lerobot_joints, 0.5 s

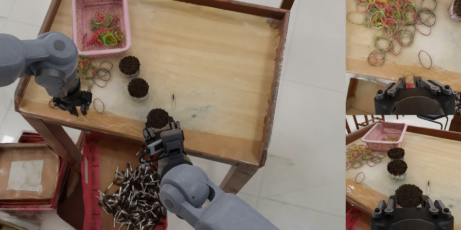R joints -11 73 -61 96 71 -23 33, 455 213 223, 53 60 -60, 75 -66 1, 47. L joints 147 13 -88 -105 -160 22 -62, 356 391 215, 0 2 -100, 57 -82 -2, 18. Camera 144 -44 1193, 33 22 -92, 56 -83 0
{"right_j1.pos": -11.1, "right_j2.pos": 72.6, "right_j3.pos": -60.7, "right_j4.pos": 96.2, "right_j5.pos": 71.0, "right_j6.pos": -23.1, "right_j7.pos": 32.7, "right_grip.pos": 53, "left_j1.pos": 146.9, "left_j2.pos": 13.3, "left_j3.pos": -87.9, "left_j4.pos": -105.2, "left_j5.pos": -160.3, "left_j6.pos": 21.9, "left_j7.pos": -61.8, "left_grip.pos": 20}

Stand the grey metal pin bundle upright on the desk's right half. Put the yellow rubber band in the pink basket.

{"right_j1.pos": -8.2, "right_j2.pos": 71.3, "right_j3.pos": -57.2, "right_j4.pos": 92.7, "right_j5.pos": 73.2, "right_j6.pos": -23.6, "right_j7.pos": 29.6, "right_grip.pos": 46, "left_j1.pos": 142.2, "left_j2.pos": 15.1, "left_j3.pos": -91.0, "left_j4.pos": -100.7, "left_j5.pos": -163.7, "left_j6.pos": 25.5, "left_j7.pos": -66.7, "left_grip.pos": 13}
